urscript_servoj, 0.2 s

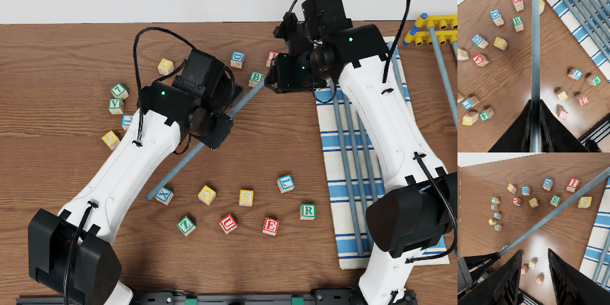R joints 16 113 113 -66 -21 9, 428 -69 237, 27 43 -86, 24 -89 -38, 39. L joints -27 99 87 -57 7 10, 350 54 192, 27 -27 -92, -62 -78 5, 12. Camera 17 31 925, 35 0 -94, -1 -100 0
servoj([0.2838, 1.9805, 1.9692, -1.1556, -0.3718, 0.1542]) # right
rq_move(155) # right
servoj([-0.4774, 1.7215, 1.5168, -0.9886, 0.1230, 0.1784]) # left
rq_move(225) # left

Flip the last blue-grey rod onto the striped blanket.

servoj([0.2382, 1.8929, 1.8264, -1.1163, -0.3961, -0.1321]) # right
rq_move(153) # right
servoj([-0.4120, 1.7038, 1.4343, -0.9086, 0.2422, 0.4612]) # left
rq_move(255) # left
